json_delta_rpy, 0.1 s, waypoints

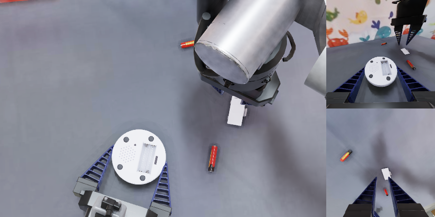R 423 -189 46, -3 -9 -100, -69 -72 8, 35. L 366 -10 40, 80 -55 -24, -56 -83 1, 88. Camera 309 -40 754, 17 -4 -98, -28 -96 -1

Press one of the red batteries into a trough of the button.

{"right": {"position": {"x": 19.6, "y": 7.6, "z": 1.1}, "rotation": {"roll": 3.1, "pitch": -3.4, "yaw": -8.6}}, "left": {"position": {"x": -0.2, "y": -0.2, "z": -0.1}, "rotation": {"roll": -0.4, "pitch": 0.7, "yaw": -0.2}, "grip": 0.73}}
